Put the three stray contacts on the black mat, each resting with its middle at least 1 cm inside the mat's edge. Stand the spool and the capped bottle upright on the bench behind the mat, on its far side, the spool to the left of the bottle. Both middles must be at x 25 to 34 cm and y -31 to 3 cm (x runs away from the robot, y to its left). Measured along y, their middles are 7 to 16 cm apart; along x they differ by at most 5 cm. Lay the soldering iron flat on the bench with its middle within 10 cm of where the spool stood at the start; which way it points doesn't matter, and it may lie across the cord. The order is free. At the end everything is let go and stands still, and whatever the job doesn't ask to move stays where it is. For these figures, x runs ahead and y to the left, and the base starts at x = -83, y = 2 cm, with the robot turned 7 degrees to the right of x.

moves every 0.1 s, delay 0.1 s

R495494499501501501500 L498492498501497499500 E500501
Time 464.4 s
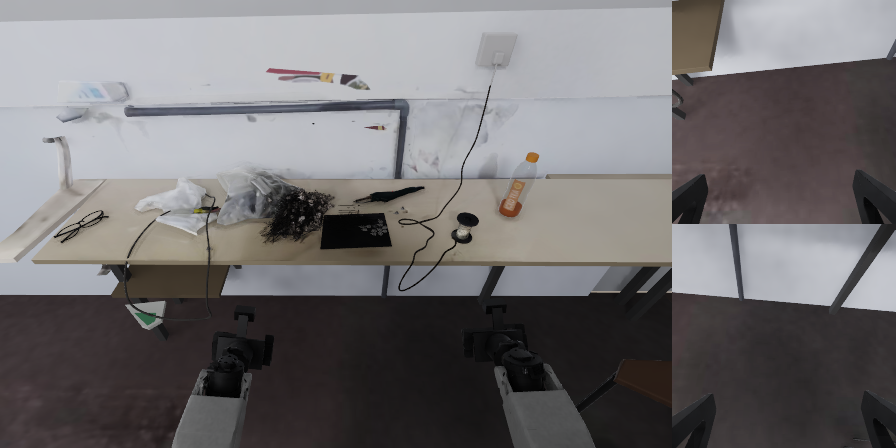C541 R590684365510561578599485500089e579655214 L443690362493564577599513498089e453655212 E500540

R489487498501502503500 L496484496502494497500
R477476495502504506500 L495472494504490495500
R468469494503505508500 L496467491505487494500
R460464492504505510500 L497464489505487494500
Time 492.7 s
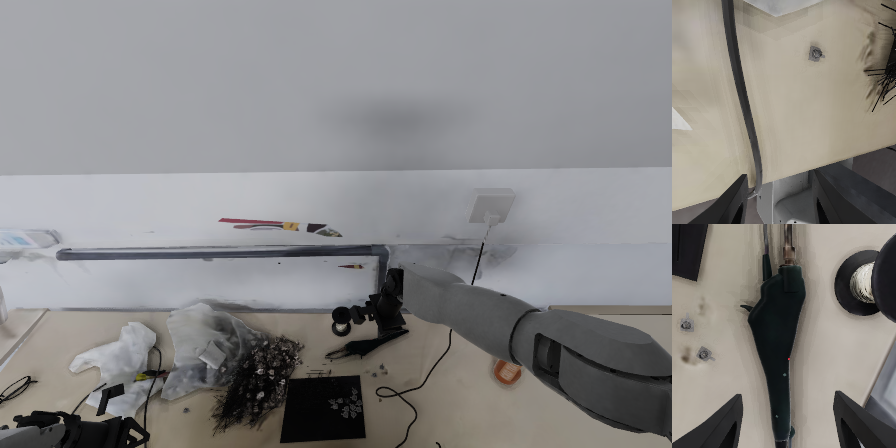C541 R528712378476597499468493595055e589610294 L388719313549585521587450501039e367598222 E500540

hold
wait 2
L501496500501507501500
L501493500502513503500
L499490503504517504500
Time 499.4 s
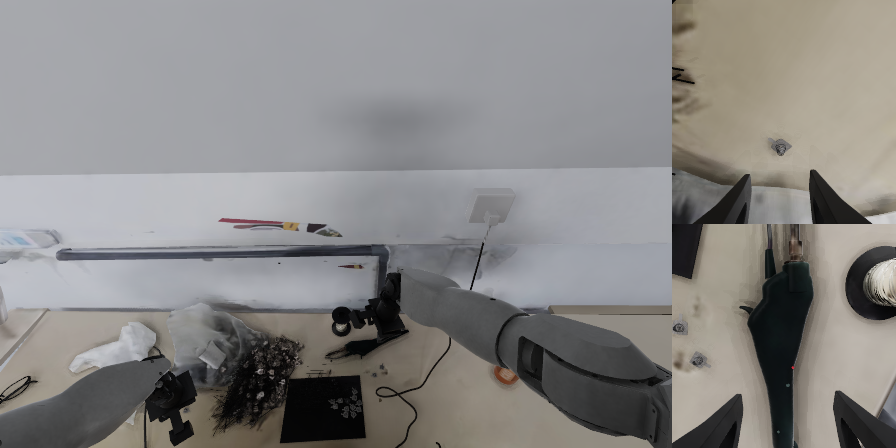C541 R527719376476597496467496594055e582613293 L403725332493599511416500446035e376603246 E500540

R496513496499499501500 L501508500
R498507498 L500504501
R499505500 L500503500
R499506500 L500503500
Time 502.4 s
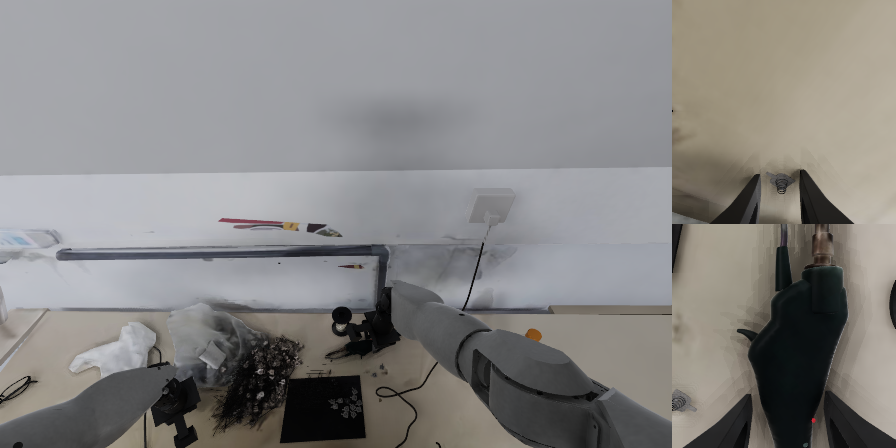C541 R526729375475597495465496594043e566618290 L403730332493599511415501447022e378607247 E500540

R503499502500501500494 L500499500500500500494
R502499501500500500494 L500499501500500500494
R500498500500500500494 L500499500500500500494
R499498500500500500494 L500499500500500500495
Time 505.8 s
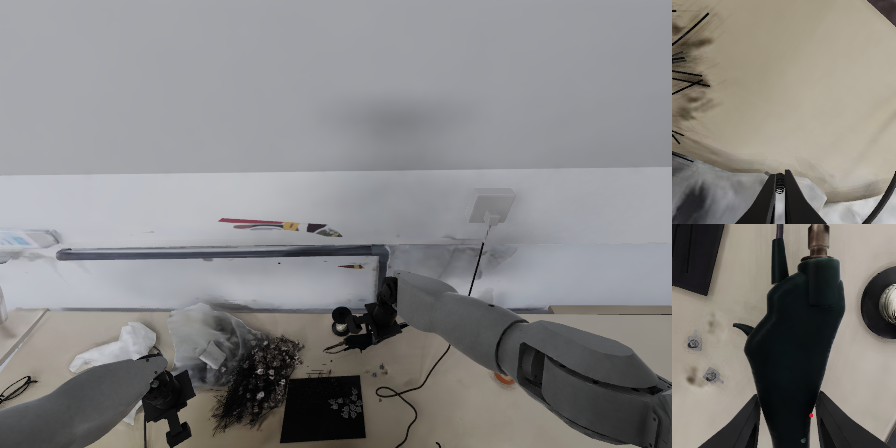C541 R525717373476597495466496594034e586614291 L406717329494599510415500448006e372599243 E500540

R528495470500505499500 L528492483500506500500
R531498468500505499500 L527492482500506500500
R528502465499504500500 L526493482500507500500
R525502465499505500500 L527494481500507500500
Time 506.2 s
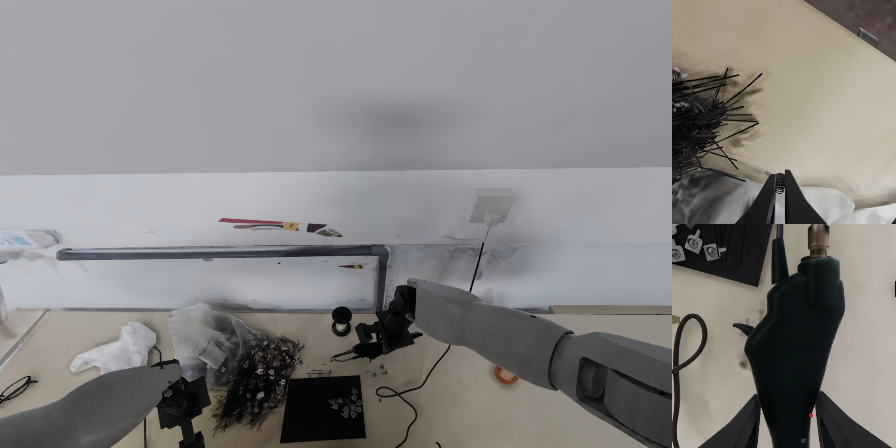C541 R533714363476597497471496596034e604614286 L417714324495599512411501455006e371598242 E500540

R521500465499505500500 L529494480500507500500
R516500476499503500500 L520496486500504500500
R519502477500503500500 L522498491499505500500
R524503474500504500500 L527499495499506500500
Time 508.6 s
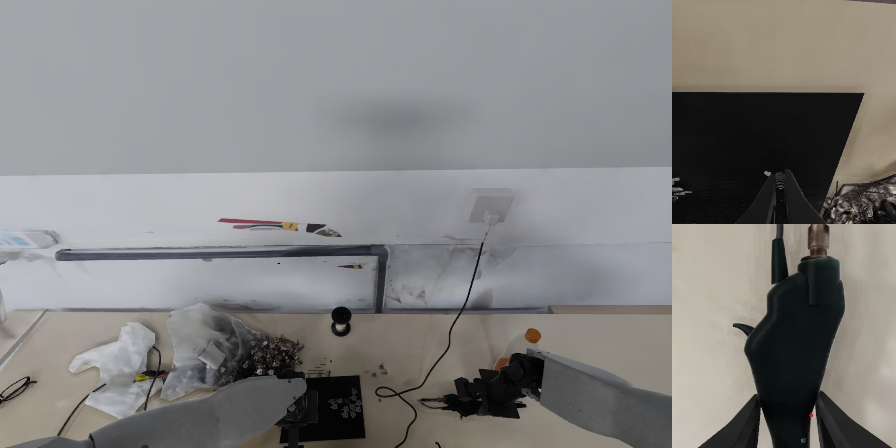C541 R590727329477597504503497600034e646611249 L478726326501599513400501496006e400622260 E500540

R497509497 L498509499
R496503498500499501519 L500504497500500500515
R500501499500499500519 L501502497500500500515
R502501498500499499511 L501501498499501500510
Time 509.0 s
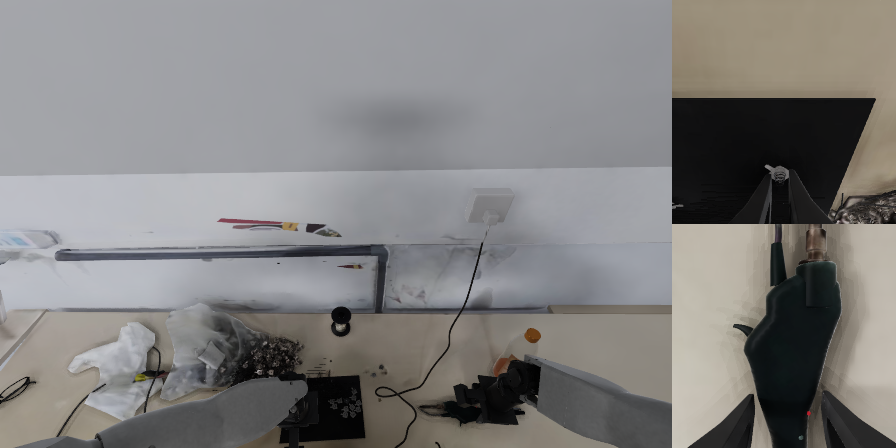C541 R588729328476597504502497600051e644612249 L477728326500599513400500496018e401623260 E500540

R503501498 L501501498
R502501499
R502501498 L502500498
R502500498
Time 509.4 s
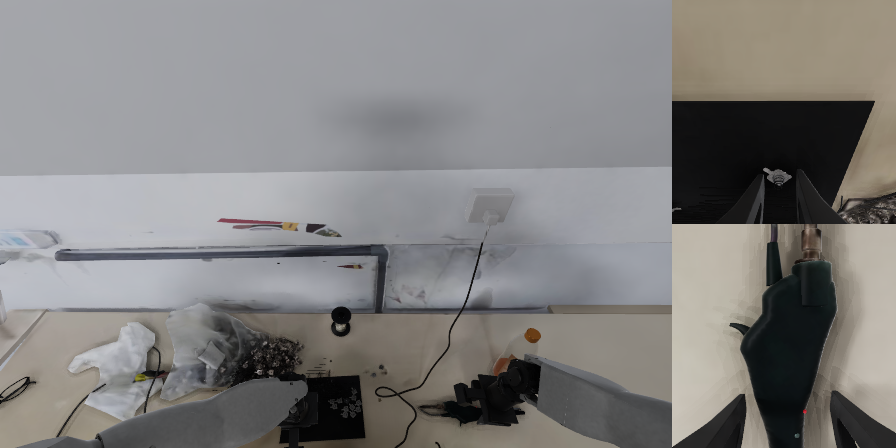C541 R588729329476597504502496600051e645612249 L476729326499599512400500496020e401623260 E500540

R501491498 L501495499
R501483499 L500491499
R497473501500507502500 L498487500
R497468505501515503500 L496484500
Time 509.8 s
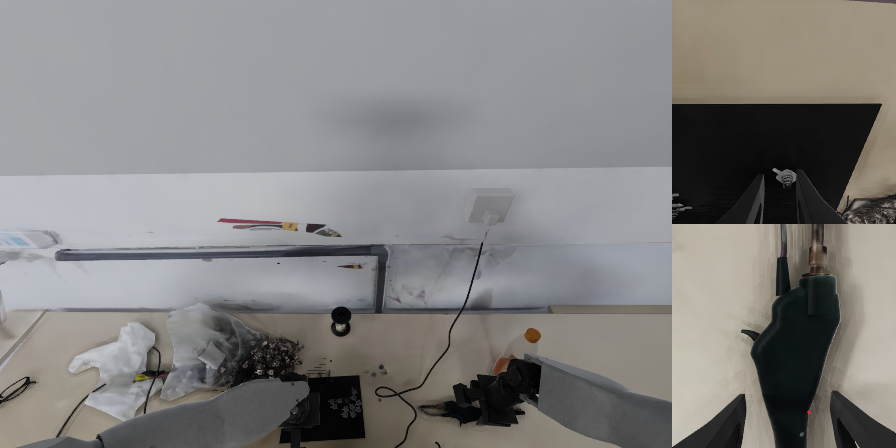C541 R587724328475597504504497600051e646611248 L478727325500599512400501497020e400623260 E500540

R489476507501517503495 L491479502501499501500e489493494
R482489505500517503495 L490474503e486491493
R471498504499516503494 L486476499502500500500
R462500503499516504500 L481481494502500500500
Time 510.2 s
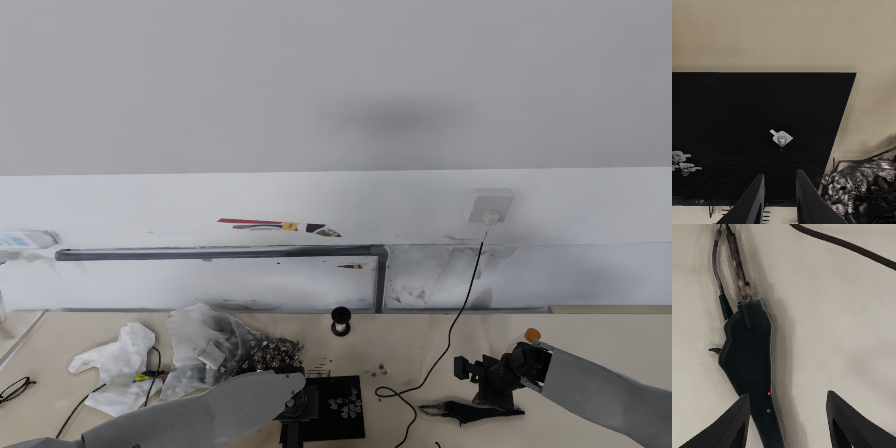C541 R583715335474596514531494595045e647611247 L476718326501599514400501496020e396620258 E500540

R470500502499509503500e486517497 L483488496
R472499504499510503500e484518497 L480489497503500502500
R470499508500515503500 L479486496504500501500
R477500504500510503500 L484488496
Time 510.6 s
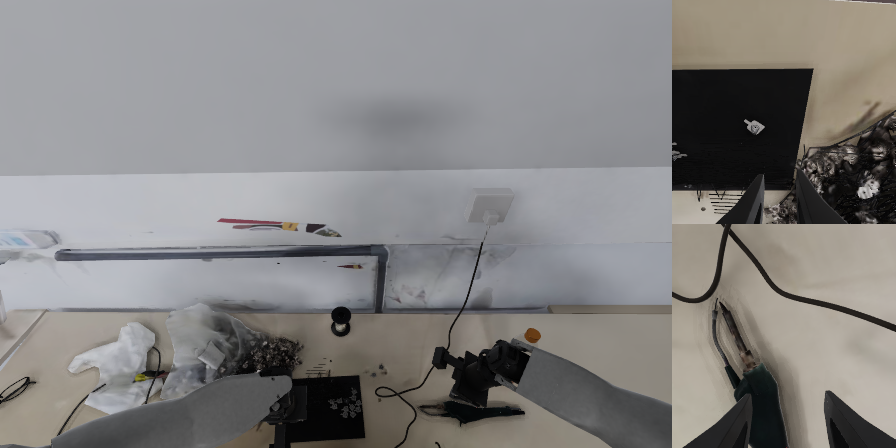C541 R572714341474594521549494587044e640619246 L470713324500598518400500497020e390616255 E500540

R471502501499509503495 L477490496503499501500
R469500507499514503495 L474487497504499501500
R475500504499511503495 L482488496
R469500503499510504494 L478489497503499501500
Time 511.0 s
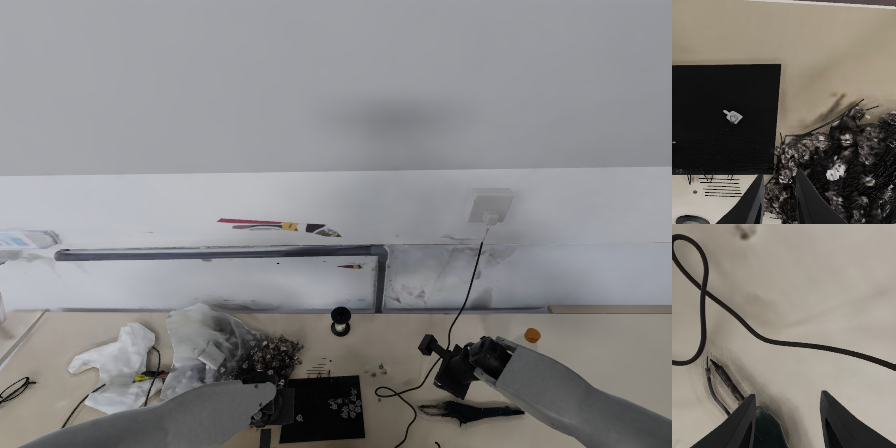C541 R563713344474593525561496579039e634625246 L464710323500598521400500497020e385612252 E500540

R469500508499514503495 L476487497504499501500
R477502504499511502500 L483489495
R468502501498509503500e477513504 L477489496503500501500
R467501505497513501500e470515506 L474486497504500501500
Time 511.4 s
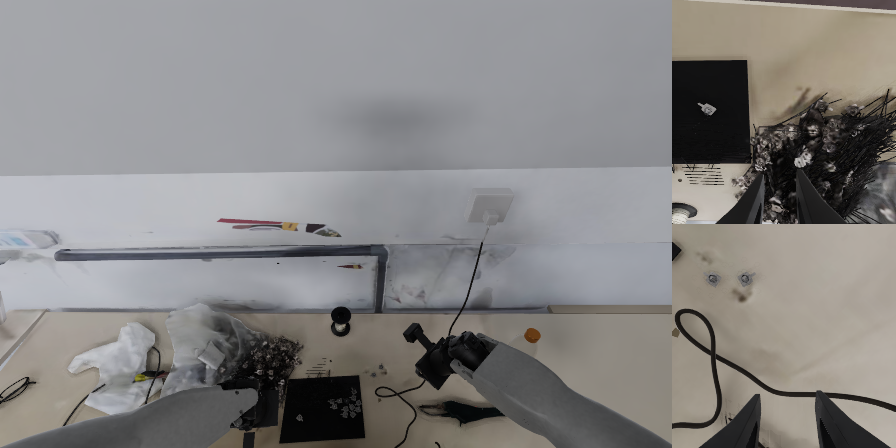C541 R554712349475592530573498568033e624632246 L456706322499597525400500496020e379607248 E500540

R478499507498509500500 L481489497
R471497507494507499500 L478489497503499501500
R470499509489509495500 L478486497504500501500
R474496520486512489500e483455583 L476485494504500501500
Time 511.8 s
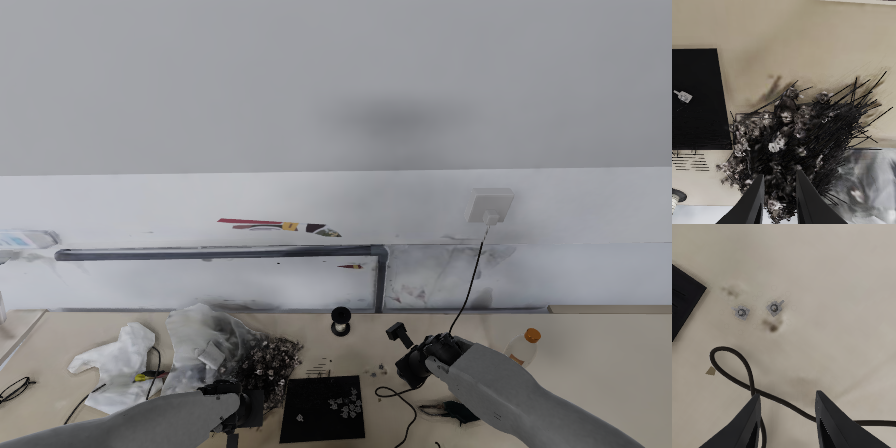C541 R543715348478594526581502559033e617635250 L450702321499596529400500497020e374602244 E500540

R473492528485515488500e473450591 L472486496503499501500
R477490528487513489500e472453581 L481491497
R476495524488512489500e466460572 L487493498502499501500
R479501520489510490500e464467561 L492493499
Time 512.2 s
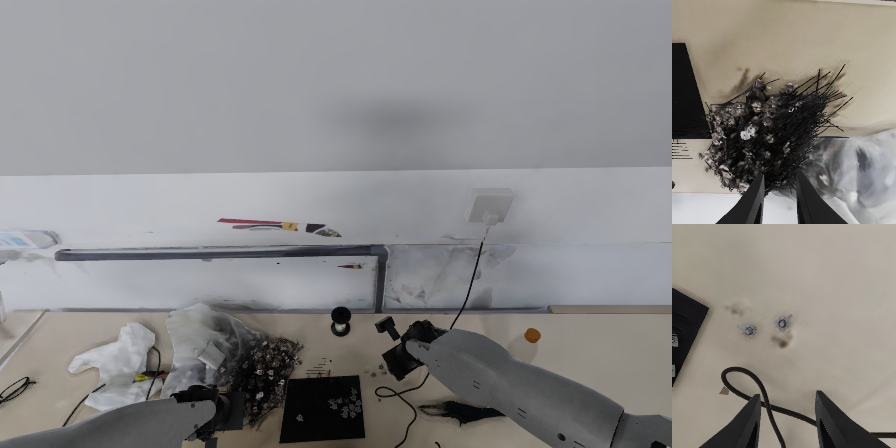C541 R538715352485597519586503551033e614627265 L441698320497594533400499496020e369596240 E500540

R484502520492508491500e465472550 L494494498
R488499520495506493500e472477539 L492495499501500501500
R490497518499503497500e481481527 L492495499
R494498512 L494495499
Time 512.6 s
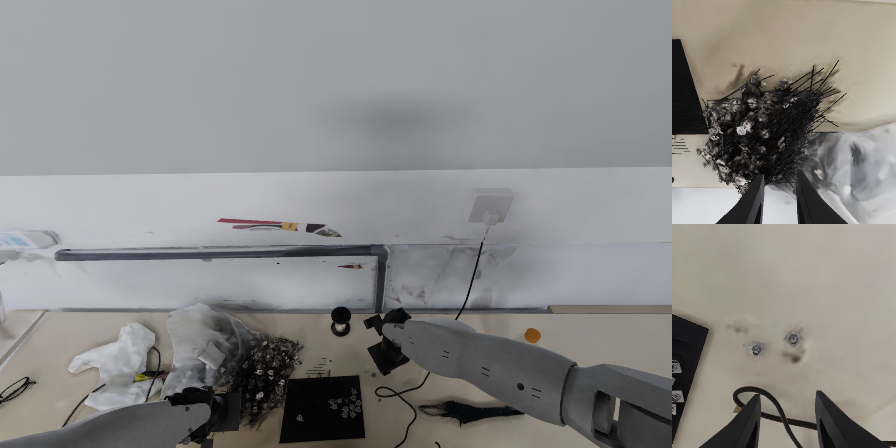C541 R532718356496600509590500544033e605620280 L439697319497594534400498496020e368594238 E500540

R500502505 L495496499
R503509500 L495496499501500500500
R501510498e496490509 L495496499
R499508498e496489511 L495496499
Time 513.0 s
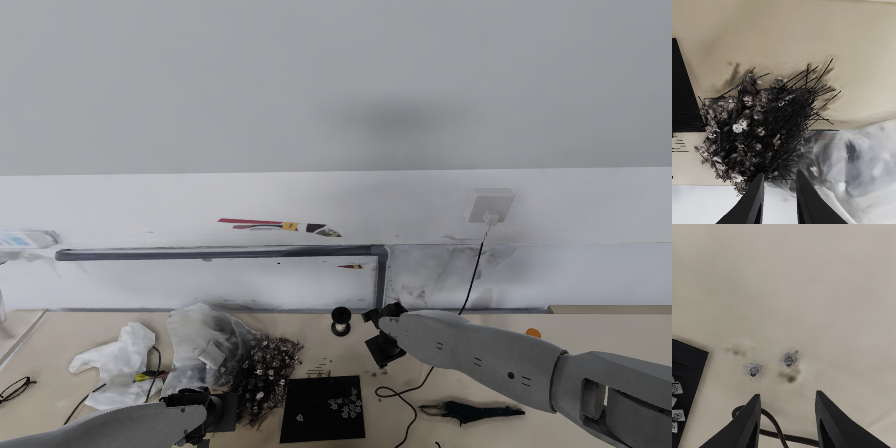C541 R533720358496599510590500543033e603618283 L438696319498594535400499496020e367593238 E500540

R497499502 L496497500
R496491509 L498497500
R499494505 L499498500
L499498500
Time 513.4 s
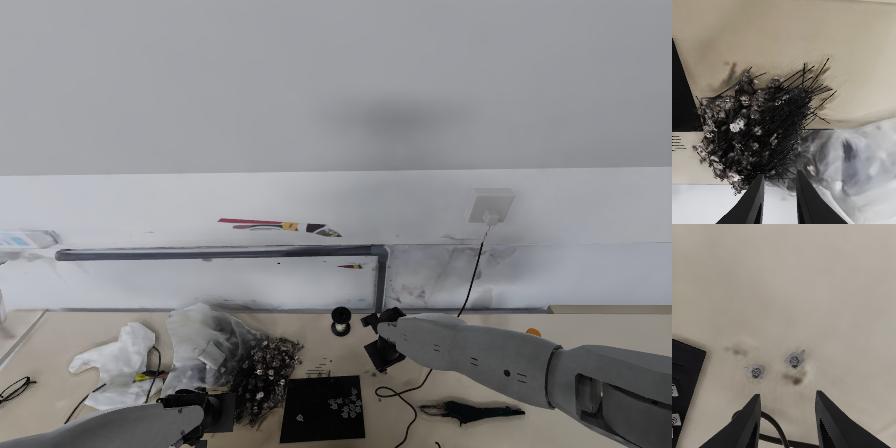C541 R532721358495599510590500543033e602616285 L438696319497594535400499496020e367592237 E500540

L499498500
L499498500
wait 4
R501503502
R501508505
R501511505
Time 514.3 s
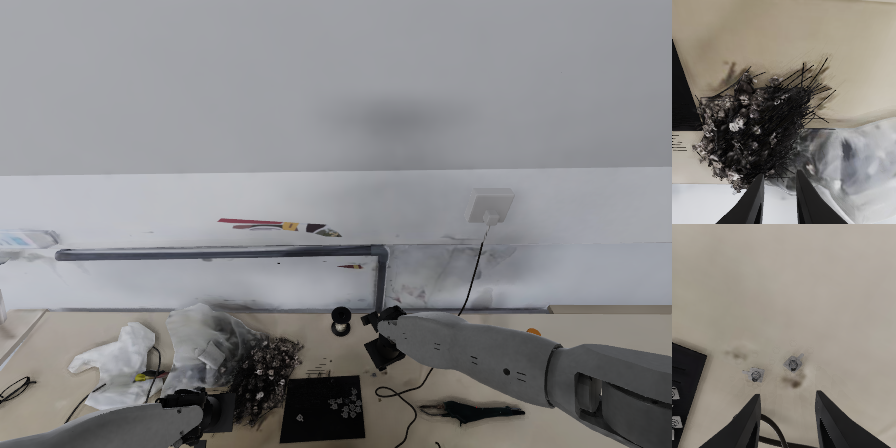C541 R532722358495599509590500543033e602616285 L437696319497594535400499496020e367592237 E500540

R499510503
R498509502
R499508502
R499506501
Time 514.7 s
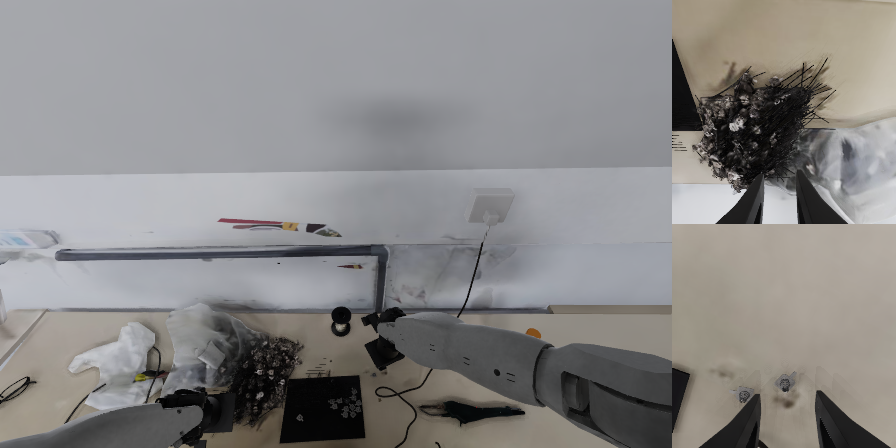C541 R533726360495599510590500543033e598617286 L437696319497594535400499496020e367592237 E500540

R498506499
R498507499
R498508498
R499506498
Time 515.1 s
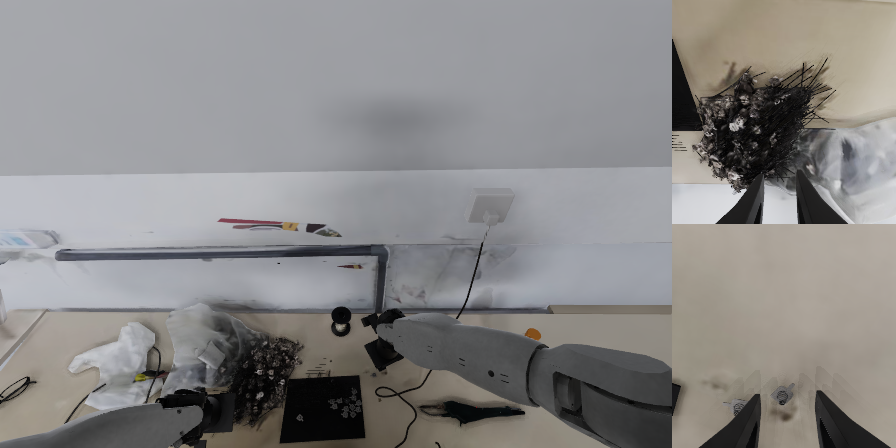C541 R532728361495599510590500543033e596617286 L437696319497594535400499496020e367592237 E500540

R499503498
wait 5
R499500499
R499500499500500500495
R500500500500500500495
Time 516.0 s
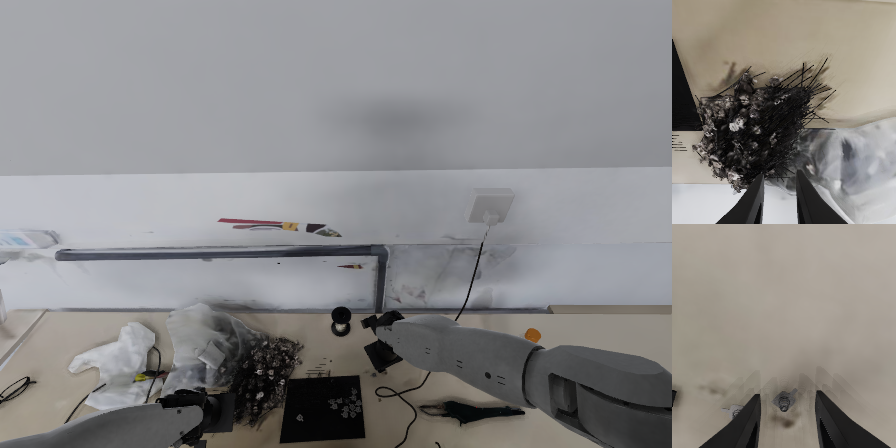C541 R532730361495599510590500543031e595618286 L437696319497594535400499496020e367592237 E500540

R500499500500500500495
R500499500500500500495
R500499500500500500495
R500498500500500500495
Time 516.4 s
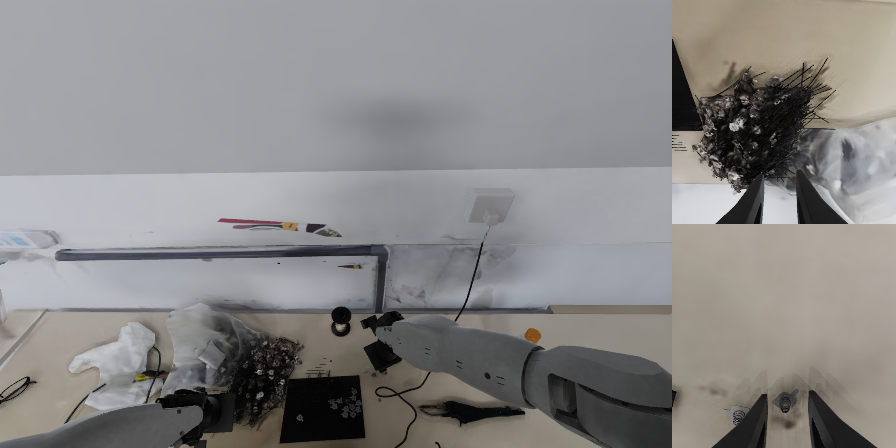C541 R532730361495599510590500543023e595618286 L437696319497594535400499496020e367592237 E500540

R500498500500500500495
R500499500500500500495
R501499500500500500495
R500499500500500500495
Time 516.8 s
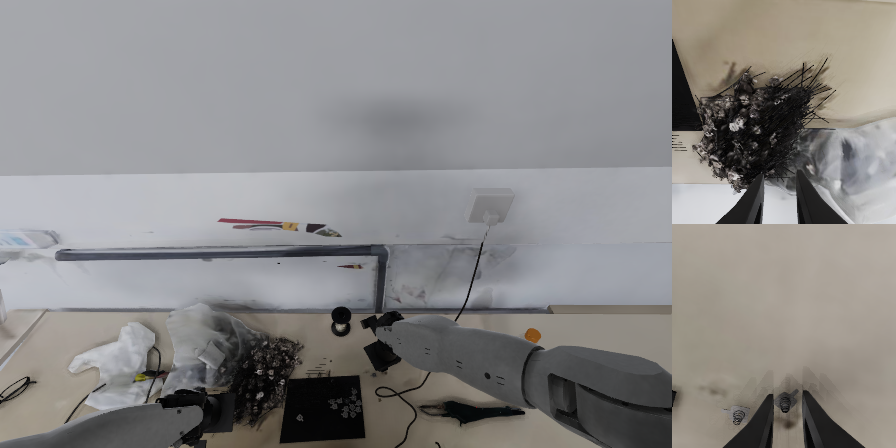C541 R532730361495599510590500543017e595618286 L437696319497594535400499496020e367592237 E500540

R500499500500500500495
R500499500500500500495
R500499500500500500495
R500499500500500500495
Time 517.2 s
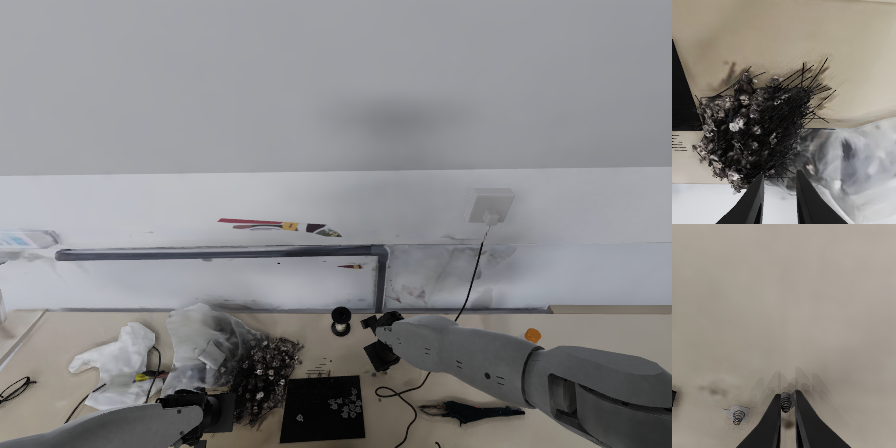C541 R532730361495599510590500543007e595618286 L437696319497594535400499496020e367592237 E500540

R500498500500500500495
hold
hold
R501494500500500500508
R501488499
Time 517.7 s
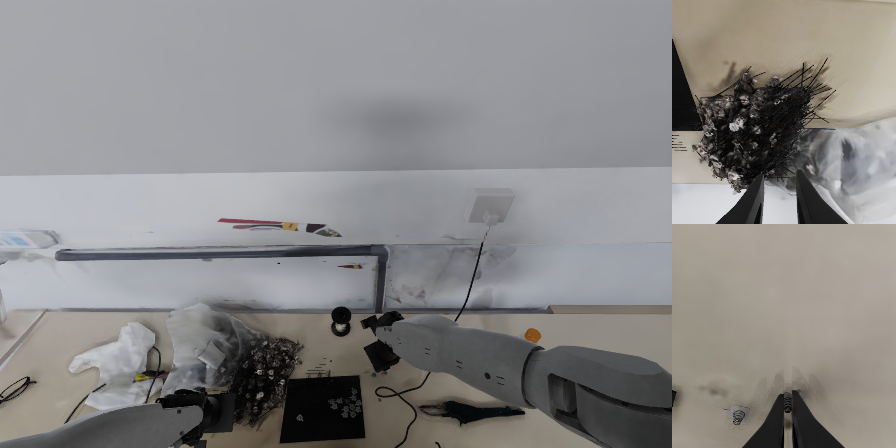C541 R532730360495599510590500543005e596618286 L437696319497594535400499496020e367592237 E500540

R500480498
R504474499
R505476502
R504480503
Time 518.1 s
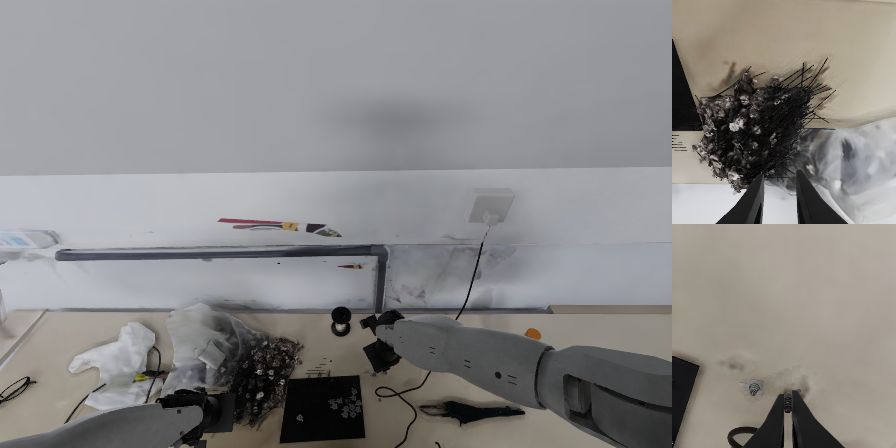C541 R531723358495599510590500544005e600616286 L437696319497594535400499496020e367592237 E500540

R502488502
R501494500
R500496501
R501497501
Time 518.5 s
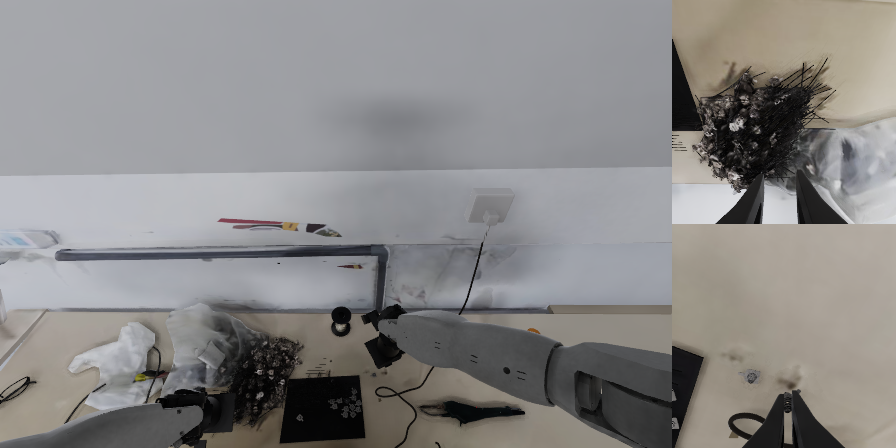C541 R532721359495599510590500543005e602615286 L437696319497594535400499496020e367592237 E500540

R501497501
R501497501
R501497501
R500497501
R500498501
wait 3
R493499495
R487498490
R476498482
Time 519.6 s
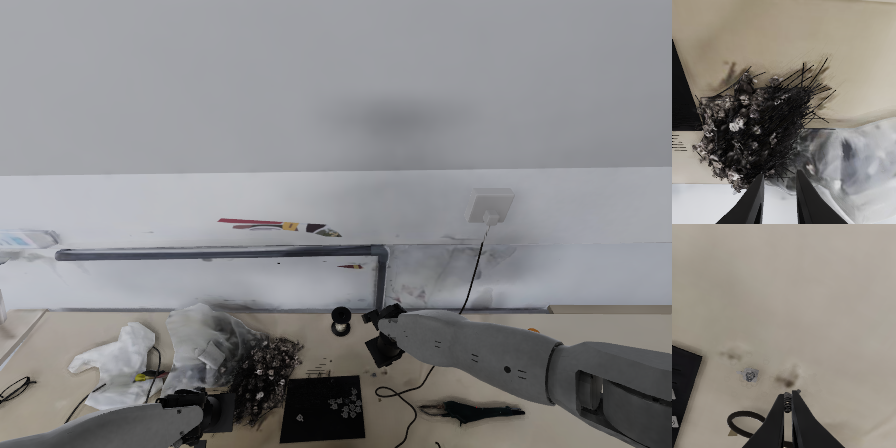C541 R532720359496599510590499543005e602615286 L437696319497594535400499496020e367592237 E500540

R469500476
R469503474
R467502474499500501500
R469501475e488504500
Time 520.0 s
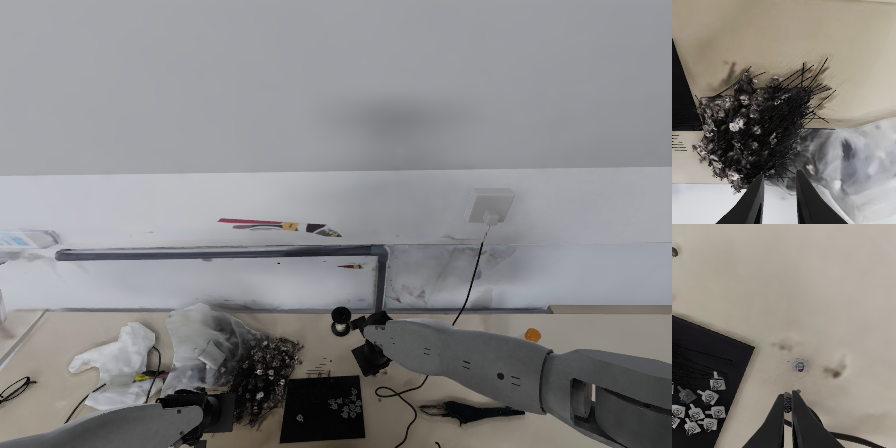C541 R523719352497599510590499543005e600618285 L437696319497594535400499496020e367592237 E500540

R467500475e487502501
R465498476
R465496477
R465497476
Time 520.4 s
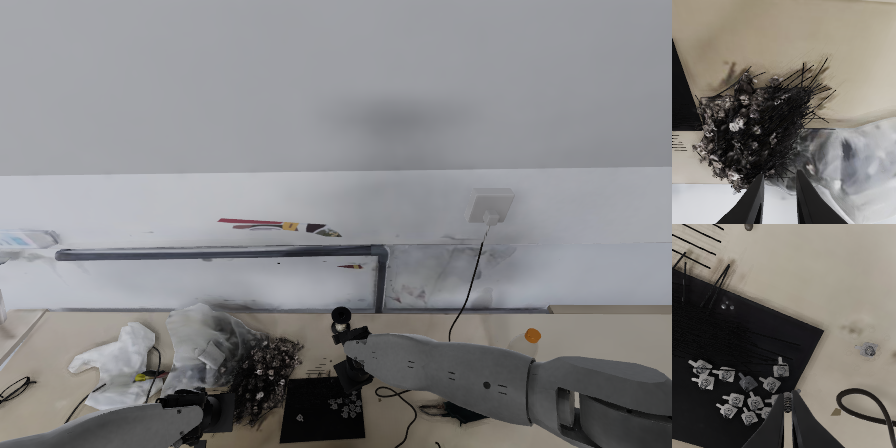C541 R510719343497599510591498542005e594620284 L437696319497594535400499496020e367592237 E500540

R466500472
R466501472
R466501472e481504500
R468509474499500500500e477505499
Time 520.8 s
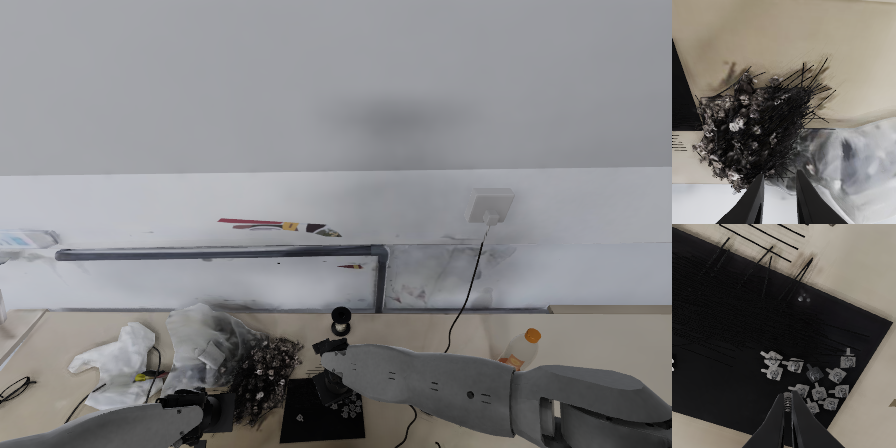C541 R497719334496599510591499542005e588623283 L437696319497594535400499496020e367592237 E500540

R470516478
R477513486
R488516491
R496519496
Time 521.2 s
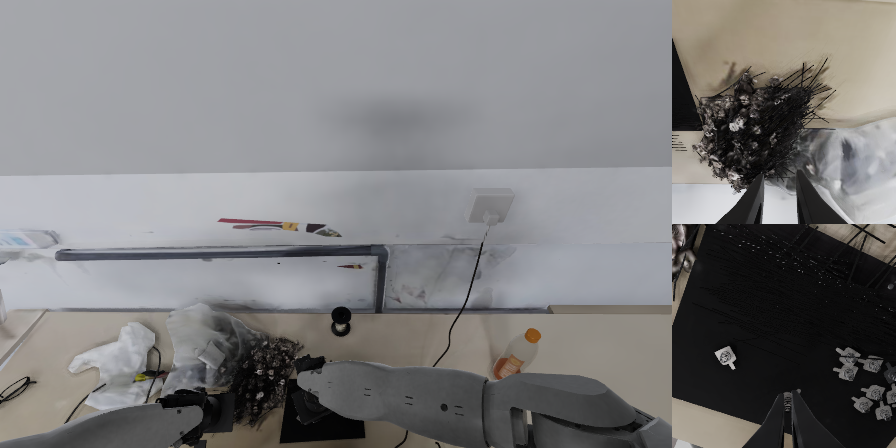C541 R488723328496599509590500543005e581626282 L437696319497594535400499496020e367592237 E500540

R502516499
R501510498
R499504498500501501515
R497501498500500501515
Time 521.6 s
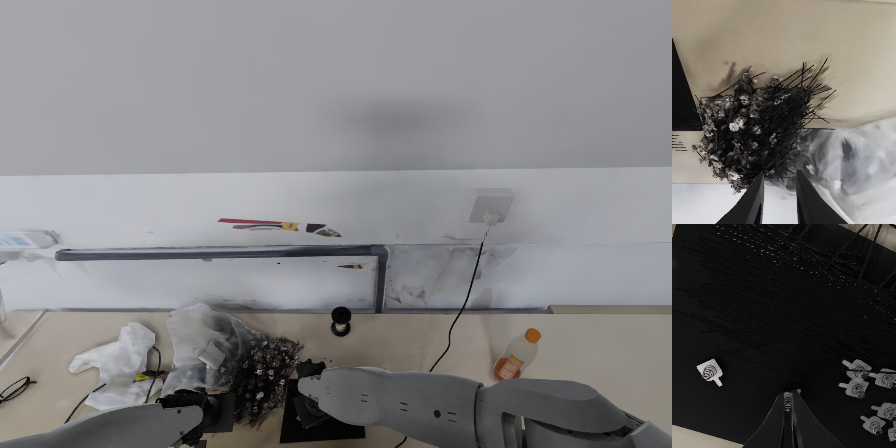C541 R489728328497599509591499542010e579627281 L437696319497594535400499496020e367592237 E500540

R498500497500500500510
R498500497
R498500497
R498500497
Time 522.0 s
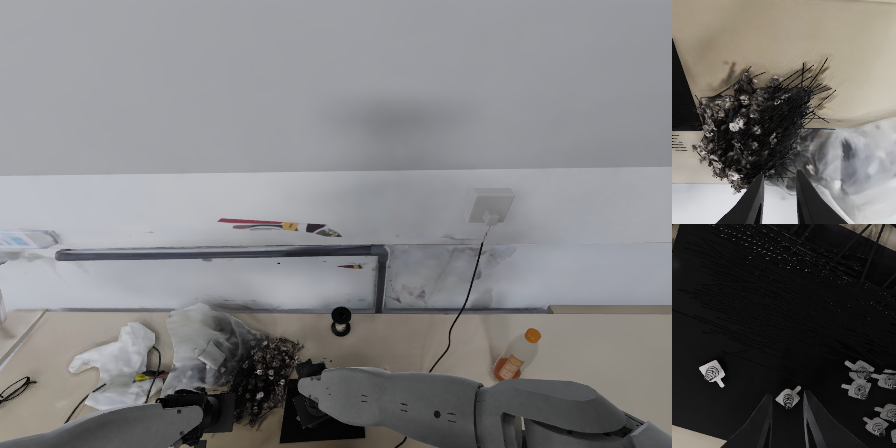C541 R489728328496599509591499542019e579627281 L437696319497594535400499496020e367592237 E500540

R498500498
R499491499
R500483500
R506472504499500500500e516493504
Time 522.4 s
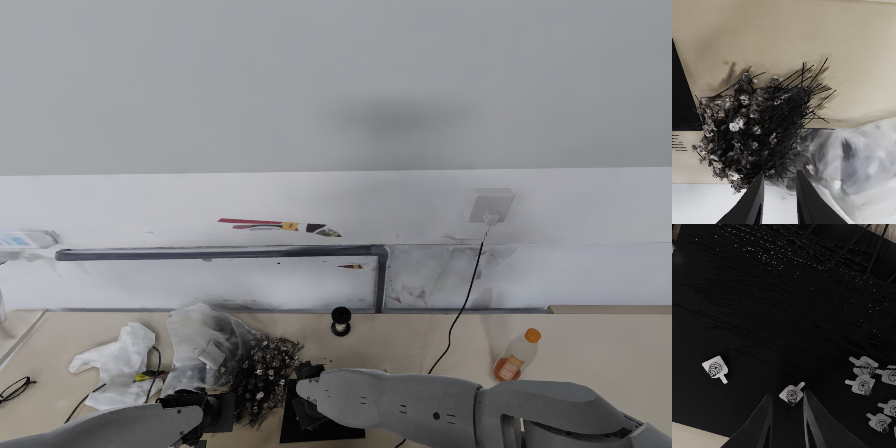C541 R487727326497600509591499542019e580626281 L437696319497594535400499496020e367592237 E500540

R515464512498500500500e522486509
R527473522499500499505
R535485529500500499505
R536493528
